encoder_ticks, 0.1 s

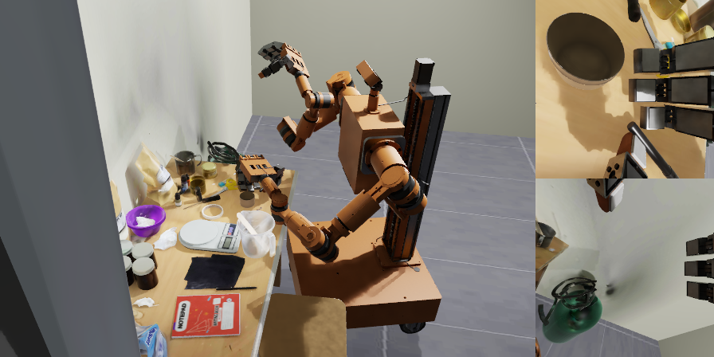R joints 158 -107 -122 -115 -107 91 31, 379 -403 416, 77 -3 -64, 33 87 36, 114, tips -129 -30 147, -227 -163 111, -203 -195 109, -175 -220 96. L joints -142 -76 -16 82 -144 -11 -78, 438 -57 12, 1 11 -99, 89 -45 -4, 12, tips -133 68 121, -120 91 113, -84 106 114, -63 131 101. Camera 580 1623 1223, -9 -82 -56, -99 10 0
3842,834,661,745,830,3081,2396,114,-129,-30,147,-227,-163,111,-203,-195,109,-175,-220,96,435,1186,1865,2984,408,1927,1163,12,-133,68,121,-120,91,113,-84,106,114,-63,131,101

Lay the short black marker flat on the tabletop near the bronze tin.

3842,834,661,745,830,3081,2396,114,-129,-30,147,-226,-162,111,-203,-194,109,-175,-220,96,435,1186,1865,2983,408,1927,1162,24,-133,67,122,-126,98,120,-96,119,120,-73,143,109
